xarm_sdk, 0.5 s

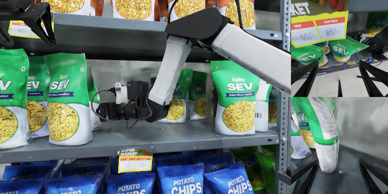R 437 127 84, 79 61 -6, 61 -79 2, 98. L 199 277 277, 83 -15 -54, -18 -98 0, 97. Camera -150 64 156, 99 -16 -3, -16 -99 0
right.set_servo_cartesian([436.5, 126.6, 83.8, 165.1, -86.5, 52.9])
right.set_gripper_position(846)
left.set_servo_cartesian([198.6, 277.2, 276.6, 179.9, -57.2, -10.2])
left.set_gripper_position(842)

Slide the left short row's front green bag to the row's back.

right.set_servo_cartesian([479.2, 69.6, 103.4, 36.9, -89.0, 153.9])
right.set_gripper_position(850)
left.set_servo_cartesian([198.3, 277.1, 276.8, 179.9, -57.3, -10.2])
left.set_gripper_position(850)
